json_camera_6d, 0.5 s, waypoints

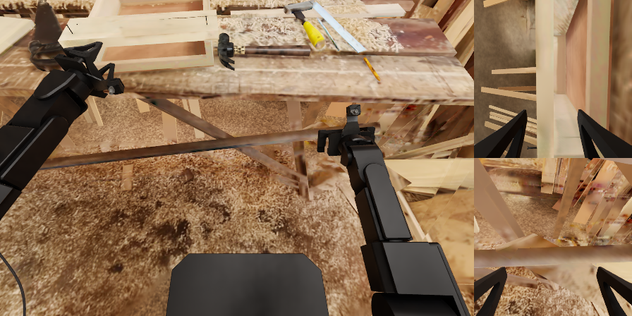R 308 -76 642, 10 -44 89, 99 -5 -14, 99. L -333 -255 528, 27 -83 48, 1 50 86, 55. Base. Camera 412, -1 -49 -87
{"right": {"position": [0.308, -0.076, 0.642], "rotation": [-0.107, -0.895, -0.433, 0.989, -0.050, -0.139], "gripper": 0.099}, "left": {"position": [-0.333, -0.255, 0.528], "rotation": [0.962, 0.232, -0.147, 0.010, 0.505, 0.863], "gripper": 0.055}, "base": [0.000, 0.000, 0.000]}

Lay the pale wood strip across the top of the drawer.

{"right": {"position": [0.308, -0.077, 0.642], "rotation": [-0.107, -0.895, -0.434, 0.989, -0.050, -0.139], "gripper": 0.099}, "left": {"position": [-0.337, -0.237, 0.517], "rotation": [0.961, 0.238, -0.142, 0.007, 0.491, 0.871], "gripper": 0.055}, "base": [0.000, 0.000, 0.000]}
